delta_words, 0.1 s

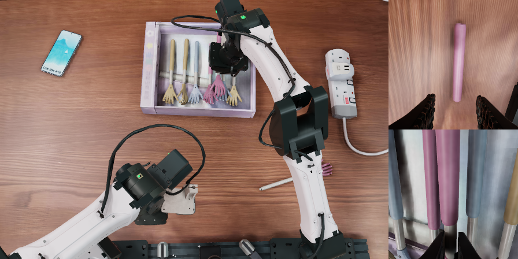R 66 864 449, -23 97 6, 97 23 -2, 8. L -98 829 75, -1 100 -2, 2 -2 -100, 33. Camera 906, -1 95 30, 100 1 0

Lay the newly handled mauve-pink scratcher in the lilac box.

R down 2 near 1 tipaway 0 close 8 L right 0 tipaway 0 open 1
